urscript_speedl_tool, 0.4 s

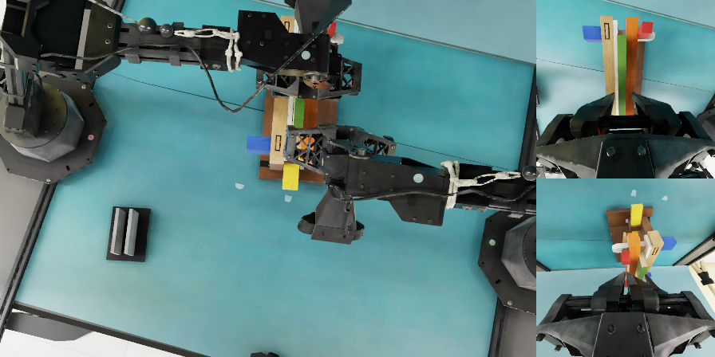R 93 771 253, -6 86 51, -99 -12 8, 0. L 55 786 342, -1 97 25, 100 2 -6, 35. Camera 979, 0 97 23, 100 0 0

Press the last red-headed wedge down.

speedl(in_tool([0.000, 0.000, 0.000, 0.00, 0.00, 0.00]), a=5) # right
rq_move(255) # right
speedl(in_tool([-0.005, -0.023, -0.122, -0.10, 0.08, 0.04]), a=5) # left
rq_move(112) # left
